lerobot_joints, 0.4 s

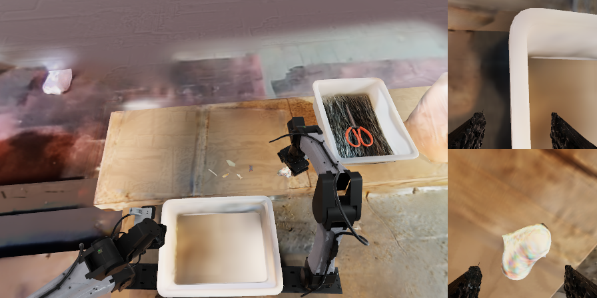R joints 4 122 95 -65 0 64, 398 -281 45, -2 0 -100, -87 -50 2, 67. L joints -49 40 30 -54 -14 -51, 144 208 90, 46 -15 -87, 4 -98 19, 54. Camera 17 -42 922, 47 3 -88, 2 -100 -2
{"right_j1.pos": 4.0, "right_j2.pos": 121.5, "right_j3.pos": 95.2, "right_j4.pos": -64.6, "right_j5.pos": -0.2, "right_j6.pos": 63.5, "right_grip.pos": 71, "left_j1.pos": -48.8, "left_j2.pos": 39.5, "left_j3.pos": 29.7, "left_j4.pos": -54.4, "left_j5.pos": -14.2, "left_j6.pos": -51.2, "left_grip.pos": 57}

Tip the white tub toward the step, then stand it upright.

{"right_j1.pos": 3.2, "right_j2.pos": 123.9, "right_j3.pos": 94.4, "right_j4.pos": -62.6, "right_j5.pos": 0.5, "right_j6.pos": 62.4, "right_grip.pos": 72, "left_j1.pos": -57.9, "left_j2.pos": 42.6, "left_j3.pos": 23.5, "left_j4.pos": -48.3, "left_j5.pos": -18.1, "left_j6.pos": -61.6, "left_grip.pos": 57}
